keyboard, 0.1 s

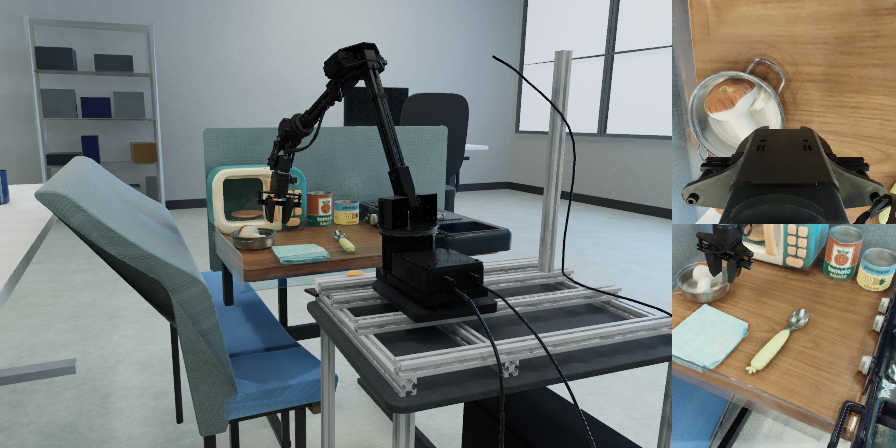R -127 215 1121, -12 99 -6, 91 14 39, 28. Camera 278, 0 20 98, 100 0 0

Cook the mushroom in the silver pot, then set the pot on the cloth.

> a1 f7 x1
